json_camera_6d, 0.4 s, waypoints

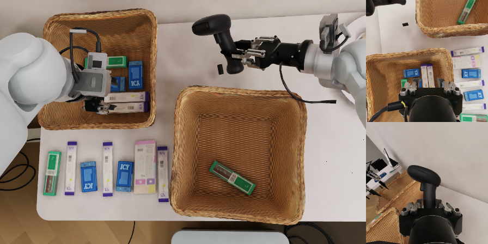R 110 -178 752, -82 -21 53, 53 -63 57, 35. L -161 -63 732, 19 4 98, -7 100 -2, 49. Camera 905, -10 -15 -98
{"right": {"position": [0.110, -0.178, 0.752], "rotation": [-0.213, -0.745, -0.632, 0.530, -0.632, 0.566], "gripper": 0.035}, "left": {"position": [-0.161, -0.063, 0.732], "rotation": [0.979, 0.063, -0.194, -0.069, 0.997, -0.023], "gripper": 0.049}}

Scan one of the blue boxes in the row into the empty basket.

{"right": {"position": [0.110, -0.178, 0.752], "rotation": [-0.213, -0.745, -0.633, 0.528, -0.633, 0.567], "gripper": 0.000}, "left": {"position": [-0.067, -0.001, 0.684], "rotation": [0.952, 0.196, -0.237, -0.213, 0.976, -0.048], "gripper": 0.049}}
